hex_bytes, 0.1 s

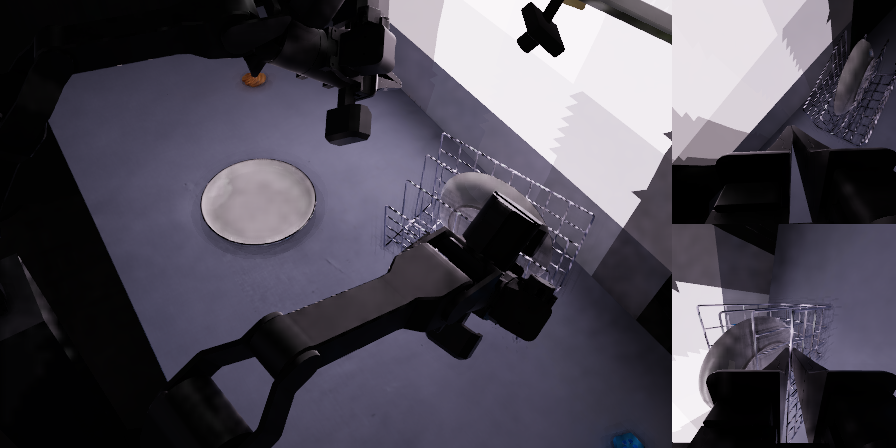R 209 688 474, 47 71 53, -47 71 -53, 2. L 74 541 681, 76 57 30, -7 53 -84, 0. Camera 791, 0 77 63, 100 0 0

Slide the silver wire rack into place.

7F880F7F5804808807FFF800800800800800800FFF
